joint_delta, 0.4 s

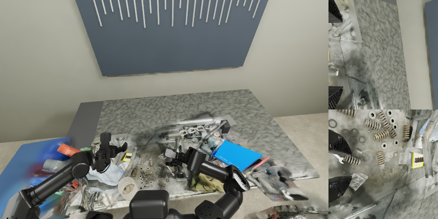R joints -57 -54 42 -138 -50 82 22, 431 -102 164, 38 45 -81, 92 -31 26, 39. L joints 16 107 44 -133 143 30 53, 478 228 364, 81 -10 -58, -15 -99 -3, 105. Camera -83 -59 1214, 70 -3 -71, -6 -100 -2

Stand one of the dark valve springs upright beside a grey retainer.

R257530780577617425708499
